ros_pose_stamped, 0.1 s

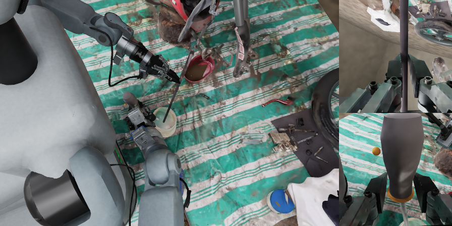R 176 55 359, 7 90 -43, 96 5 26, 34. L 353 53 389, 53 -76 -38, 67 64 -37, 10. Camera 125 -316 1150, 17 33 -93, 89 -46 0
right_pose: {position: {x: 0.1759, y: 0.0554, z: 0.3594}, orientation: {x: -0.530, y: -0.658, z: -0.441, w: 0.303}}
right_gripper: {position: 0.0340}
left_pose: {position: {x: 0.3527, y: 0.0526, z: 0.3894}, orientation: {x: 0.228, y: 0.798, z: -0.355, w: 0.430}}
left_gripper: {position: 0.0100}

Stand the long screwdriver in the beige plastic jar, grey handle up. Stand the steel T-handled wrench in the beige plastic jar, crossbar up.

right_pose: {position: {x: 0.1709, y: 0.0611, z: 0.3551}, orientation: {x: -0.500, y: -0.680, z: -0.444, w: 0.300}}
right_gripper: {position: 0.0000}
left_pose: {position: {x: 0.3576, y: 0.0469, z: 0.3923}, orientation: {x: 0.257, y: 0.787, z: -0.361, w: 0.429}}
left_gripper: {position: 0.0000}
